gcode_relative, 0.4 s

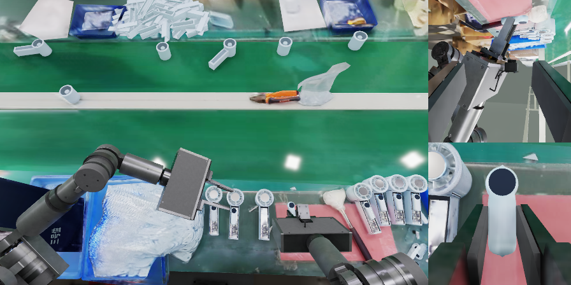R 412 -270 111, 46 5 -89, 8 -100 -1, 16. L 432 -80 206, -19 -89 -41, 98 -21 0, 39. Camera 343 -87 794, 38 7 -92, 6 -100 -6

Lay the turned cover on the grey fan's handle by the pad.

T1 G91 G1 X-0.8 Y12.1 Z-18.0 A-0.5 B1.0 C-4.0 S9.3
T2 G91 G1 X0.0 Y0.0 Z0.0 A0.0 B0.0 C0.0 S38.2
